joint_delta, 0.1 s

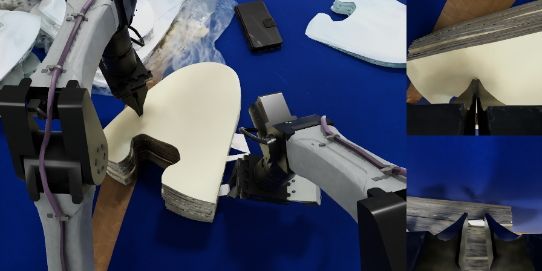R joints 16 94 53 -42 -11 112, 271 -44 39, 6 21 -98, -100 9 -4, 22. L joints -3 133 126 -83 0 -32, 418 151 105, 0 1 -100, 48 -88 0, 0. Camera 1 0 711, 50 3 -86, 1 -100 -2

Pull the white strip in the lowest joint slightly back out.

R496501499500500495478
